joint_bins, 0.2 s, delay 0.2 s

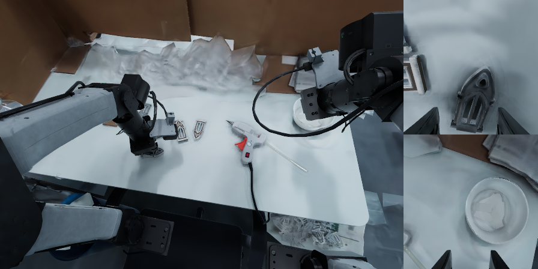R joints 9 83 69 -45 5 -13, 360 -191 168, 51 -1 -86, 30 -94 19, 31. L joints 2 87 50 -53 -1 66, 241 243 40, 0 1 -100, -90 -45 -1, 48. Camera 55 -1 556, 42 16 -89, 18 -98 -9

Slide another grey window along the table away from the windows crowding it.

128 128 128 128 128 128 83 120 130 132 127 126 94 127
